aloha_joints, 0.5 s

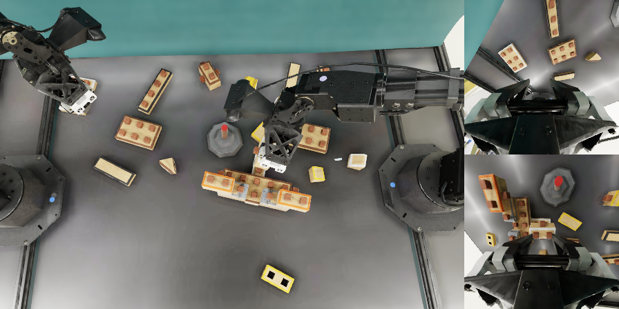R joints -18 4 25 12 54 -7, 81 -102 90, -12 18 -98, 94 -28 -17, 45. L joints 47 -19 37 1 70 -2, 182 297 146, 2 -1 -100, -65 -76 -1, 50. Camera -120 -7 704, 29 -2 -96, -3 -100 1
[0.821, -0.328, 0.646, 0.009, 1.230, -0.036, 0.82, -0.313, 0.073, 0.431, 0.210, 0.946, -0.122, 0.74]

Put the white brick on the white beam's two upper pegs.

[0.821, -0.328, 0.646, 0.009, 1.230, -0.036, 0.82, -0.293, 0.079, 0.458, 0.224, 0.903, -0.148, 0.00]
